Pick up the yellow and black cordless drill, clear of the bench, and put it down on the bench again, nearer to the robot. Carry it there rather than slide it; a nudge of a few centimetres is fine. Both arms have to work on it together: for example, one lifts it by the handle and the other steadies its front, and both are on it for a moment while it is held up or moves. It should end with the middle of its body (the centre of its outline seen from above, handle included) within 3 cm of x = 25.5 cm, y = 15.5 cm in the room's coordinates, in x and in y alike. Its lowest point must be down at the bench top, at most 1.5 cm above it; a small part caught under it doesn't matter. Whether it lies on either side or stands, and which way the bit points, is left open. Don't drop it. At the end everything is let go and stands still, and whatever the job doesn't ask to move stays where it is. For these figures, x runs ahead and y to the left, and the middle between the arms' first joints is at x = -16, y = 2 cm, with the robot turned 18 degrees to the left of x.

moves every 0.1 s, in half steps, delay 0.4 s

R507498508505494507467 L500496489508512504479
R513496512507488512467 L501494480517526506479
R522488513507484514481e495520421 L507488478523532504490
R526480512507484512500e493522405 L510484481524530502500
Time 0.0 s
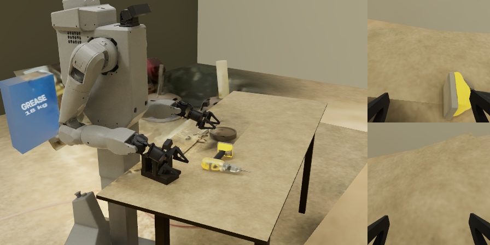C520 R503689622587537468457529415089e367678703 L548683738589532467466497406089e396679786

R522486513506482517500e500522406 L508488482523530504500
R521486510504482516500 L506492476524530506500
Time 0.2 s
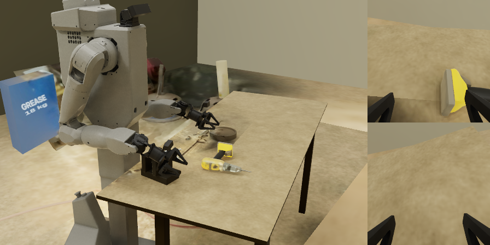C520 R503691623586542471457530415066e368678702 L547684735586536462461498408072e397679789

R525486510505484513500 L510492479523530504500
R527488516507486512500 L510490479522530503500
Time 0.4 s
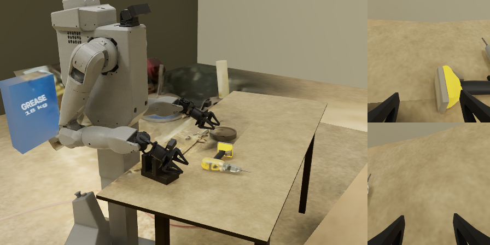C520 R505690626585547478460532414055e368680696 L547683733580540456450504413067e403680796

R528488518509486514500e491504341 L510494481523530504500
R524492513506484517500e484492293 L511496483523530504500
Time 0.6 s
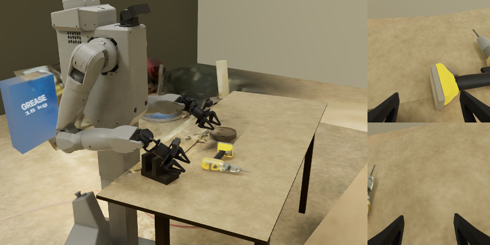C520 R507689627583553485464531412055e369682687 L547683731573546450441508420067e411680804

R522500509506482523500e497482275 L513498484525530504500
R529500521510478526500e514468259 L514498486524530502500
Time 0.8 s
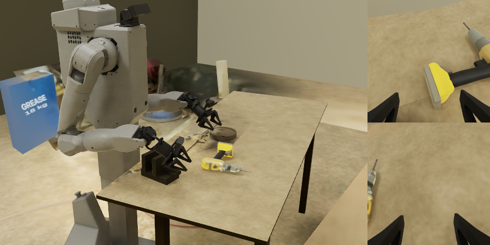C520 R509688629581558491467532411055e371684682 L547682728567551446432512428067e419679811

R537498531512476527500e537460257 L513498484522530503500
R538498529512476532500e555452261 L517500488523528504500
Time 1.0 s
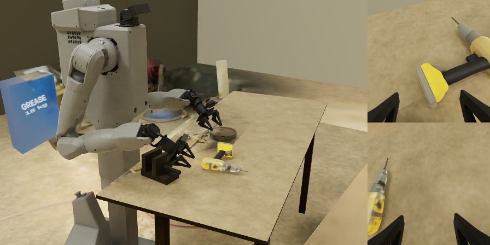C520 R512686632581559496470535411055e372684673 L546682725559557442424515437067e428677817

R543502529512476534500e575446275 L516500486525528504500
R548502532513476536500e592444292 L519498487524528502500
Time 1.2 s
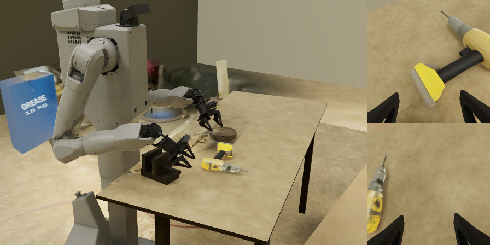C520 R513686632578562499471535411055e371684662 L546682722550563440417517448067e438674823

R552502532513476536500e608444318 L520498486522530501500
R555500529513478536500e618446346 L523500487522530503500
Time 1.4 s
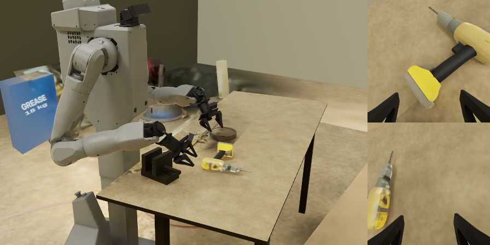C520 R516686636576565505474537411055e373683651 L545683720541568440411518459067e448671827

R565500532514482533500e627456386 L522502485522530503500e608446505
R572502540515486531500e634464417 L521502482524532502500e609446496
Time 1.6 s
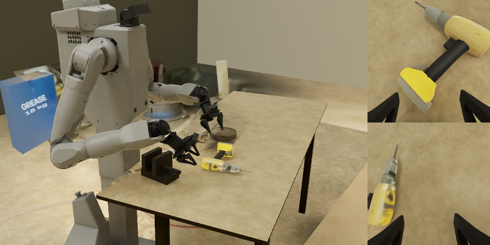C520 R518686639571569511476539411055e377681639 L545684717533574441406518470067e458667830

R578504546515490529500e634470442 L520504480527534503500e610446486
R582506551514494527500e635456434 L522506479527536505500e610448475
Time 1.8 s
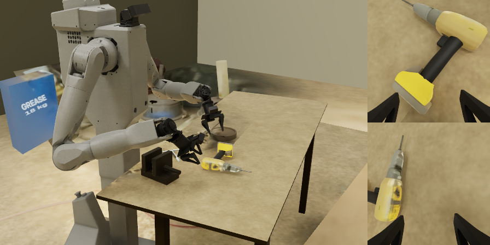C520 R522687643565574519478541412055e383678628 L545685716525578443403517482067e468663832

R588508553512500521500e632446429 L523506477529540504500e610450464
R589512551509506518500e628440430 L523510475530544506500e611452453
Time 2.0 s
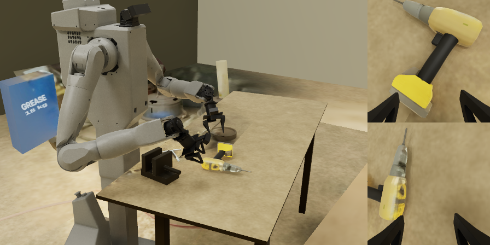C520 R525687646559577524479543412055e390676621 L545686714518582446402516492067e476659832

R569508530505508513500e599440434 L524504483525532504500e584464461
R565510527502512512500e590452454 L524506483525532504500e578466457
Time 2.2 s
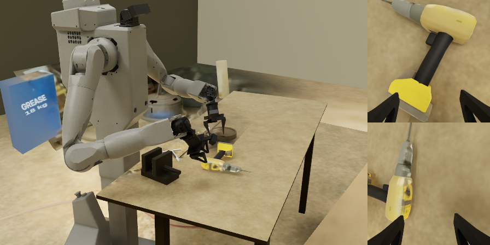C520 R530688650553580529479545413055e399674617 L544688712512585449401514501067e482656832

R563510522501514508500e579464471 L525504480522530503500e568474454
R557506517499514504500e565474485 L522502477515526501500e556482456
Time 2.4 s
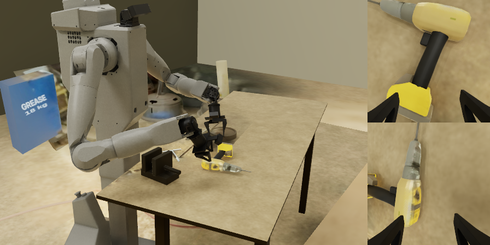C520 R535689655549581532478547415055e406671613 L544689710506588453401512511067e489653830

R535498509500508500500 L518494481508514499500
R523496504499506498500 L514494486506508498500
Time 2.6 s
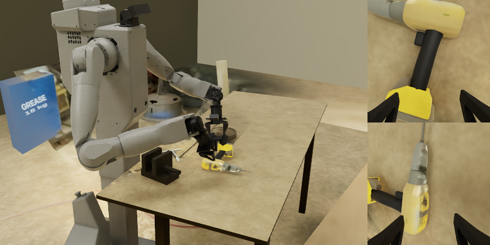C520 R539691659546582533475548416055e413668609 L545690709499591460403508521067e495651827

R517508511500508500500e522480484 L508504493506508500500
R516510515500508500500e526474478 L506508494507508502500
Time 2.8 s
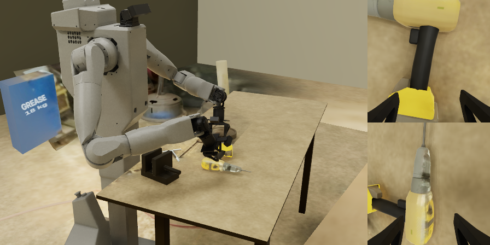C520 R544693661544584531469547417055e420665607 L545692708494594466405505531067e500649823

R519496506 L507502491504508501500
R525490487499508496500 L511498490504508499500
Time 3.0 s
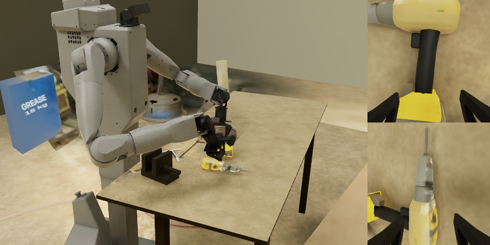C520 R547692662545584530468547418055e424663606 L547691706492595469407504536067e504647820

R518498496499508498500e518482485 L510500492504506499500
R511506507500506500500e519478482 L505502492504506499500
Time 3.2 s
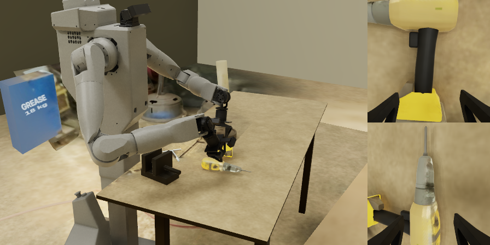C520 R548696667544585530465547419055e426662605 L546693706489596473408501539067e505647819

R511502507 L504502492504506499500
R516492492 L507500495
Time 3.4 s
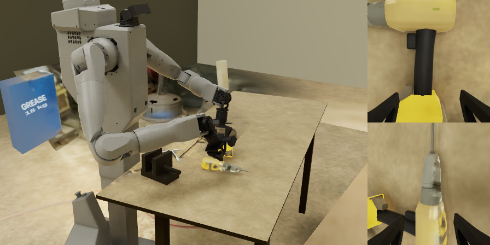C520 R550694666546584529465547419055e427661605 L546693706489596474409500541067e506647818

R510494492 L507498495
L506498498
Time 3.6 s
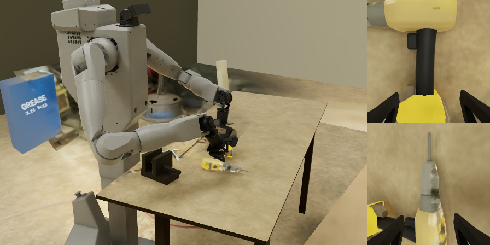C520 R551695666546584528462547420055e429660604 L547693705488596475410500543067e507646816

L506500498
L506500498
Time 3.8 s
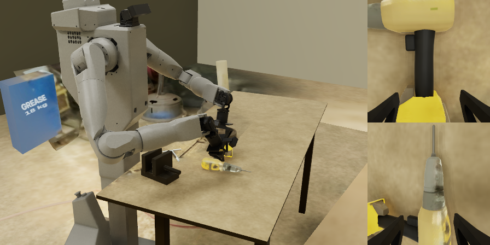C520 R551696667546584528462547420055e430658603 L547693705487596477411499545067e508646816

L504500499
L504500499
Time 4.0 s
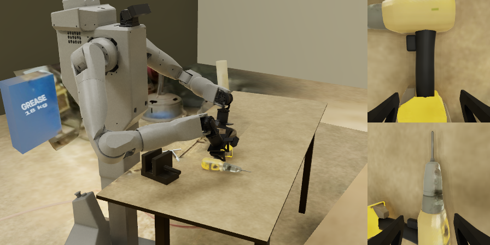C520 R552695666547584527462547420055e431658603 L547693705487596477411499545067e508646815

L504500499
L504500499
L504498499
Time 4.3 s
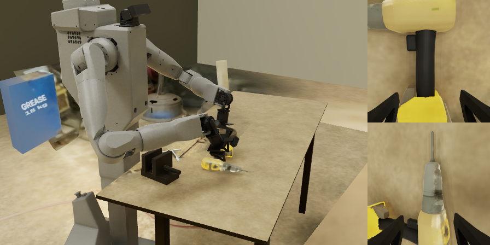C520 R552695666547584527462547420055e431658603 L547693705487596477411499545067e508646815

hold
R515524507492502503500 L502528493
R529548515484500508500 L502558489
R531550521484498508500 L499564485501498502500
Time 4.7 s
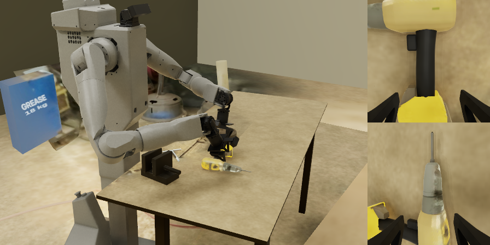C520 R552695666547584527462547420055e431658603 L547693705488596477411499545067e508646815

R529536528493498505500e547486513 L488560490
R525530516e538480499 L491548488
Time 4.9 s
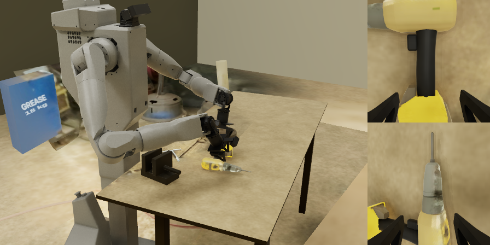C520 R553696665547585525461545420056e432658604 L548694704488597476411500545067e508647815

R527522499 L497538491
R526516489496502499500 L497532492
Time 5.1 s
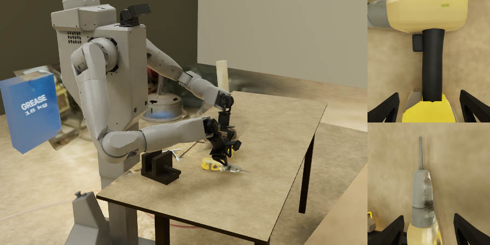C520 R555702665544587520459539418055e434659606 L549699703489597476410501544067e508648813

R511518502 L496524495
R509514512e521484494 L496522495
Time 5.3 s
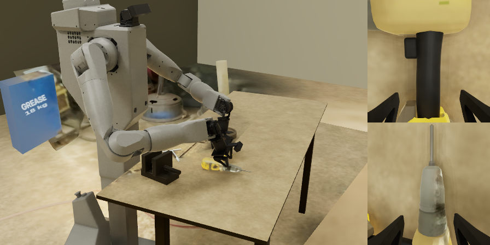C520 R557706671542588520461538416055e439659608 L547704702487596477410499544067e506650812

R509512512e522478490 L499518496e488516491
R513504500 L499518496e486516492
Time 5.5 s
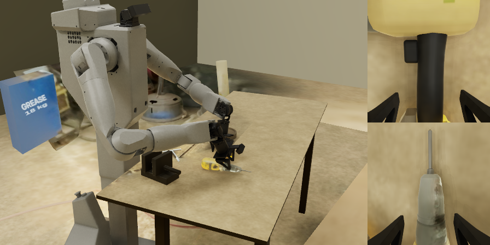C520 R559708669543589518459537416055e441657608 L547707701488596477410499544067e506652811

R517502489 L494518494
R511510496 L496518495
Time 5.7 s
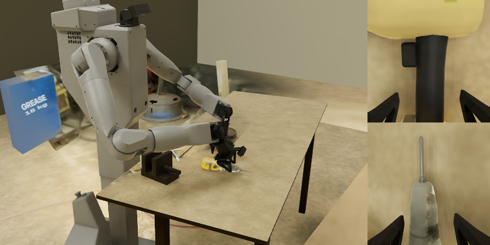C520 R560711669542589517459536416055e442657608 L547710701488596477410499544067e505653810

R507512502e514488497 L499516496
R504508505500500500460e513488495 L501510497499500498460
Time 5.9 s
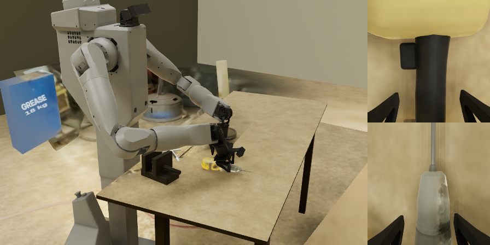C520 R560713672541589519460536416055e444655608 L547711700488597477410500544067e504654809

R505498502500500500460 L500504500499500498460
R507492495499500498460 L500500500500500500460
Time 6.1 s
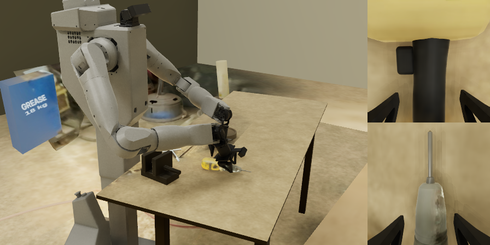C520 R562713670543589518460536416055e445655608 L546713700488597477410499544067e503655809

R505492496499500498468 L504502501499498498467
R505492496500502500468 L506500498499498498467
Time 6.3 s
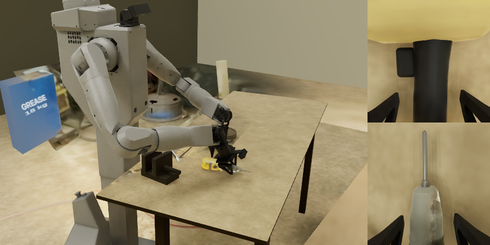C520 R562715670542589517459535416048e445654607 L546714699488596477410499544060e503655808

R505494496500502500468 L504502499499498498467
R508494497 L504502499
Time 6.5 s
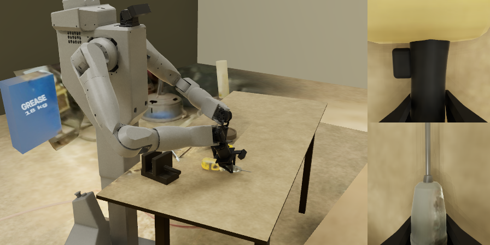C520 R561715671542589518460536416033e446654607 L546714700487596477411499545034e503656808

R507492495 L504500499
R505492496
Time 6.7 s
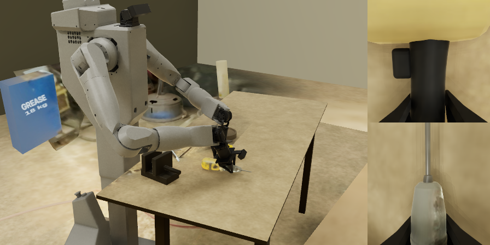C520 R561715671542589518460536416033e446654607 L546714700487596477411499545034e503656808

R507492495 L504502499
R507492495 L504502499
R505492496 L504502499
R507492495
R507492495
R505492496
R505492496
R507492495
R498458494 L495464498
R490422491 L489428498500502500490
R471402491501506497490 L473412495500506500490
R467394486504512492490 L474402493499510498490
R457414482504512492490 L468420493499510496490
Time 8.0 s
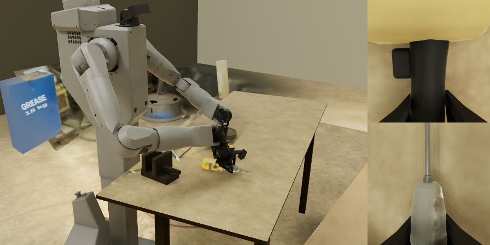C520 R561715671541589517460535416033e446654607 L545714699487596477410499545034e503656808

R450434480502512495490 L458442490497510499490
R463450481502510495490 L467458491498508501490
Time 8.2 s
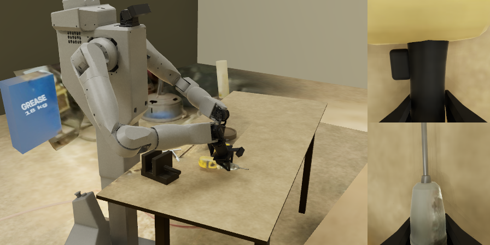C520 R557711671539591515458532415033e444652605 L541711699486597478411498546034e503655809

R462460482502510495490 L466468493500508500490
R454470479502512493490 L463474492499510498490
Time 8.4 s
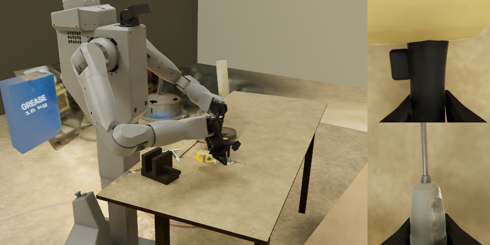C520 R552703669541590514455533417033e442648599 L537703699486597479413498549034e505653811

R456474484502510495490 L462480495500510500490
R452490486503510497490 L459494494500510500490
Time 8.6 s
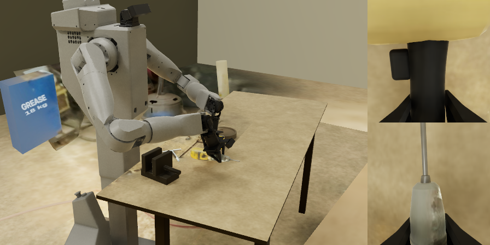C520 R546700668541590513452533419033e440642592 L532700698485597479415498552034e505652811

R450502484501510496490 L457504494500510500490
R454504485501510497490 L462506495498508501490
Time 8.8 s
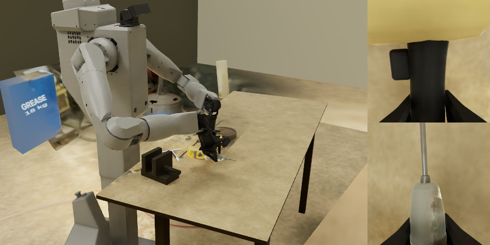C520 R541698666542590511450534420033e438639589 L528699697485597479416499555034e505652811

R457520486501508497490 L464522496501508502490
R466526489502508495490 L471530496501508502490
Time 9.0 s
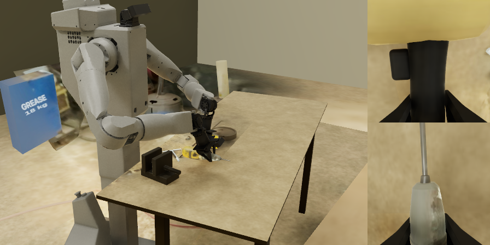C520 R535698665542590510447534422033e434637586 L523699696484597479418499557034e505652811

R472526489502508495490 L477528496500506500490
R480526492 L483526500
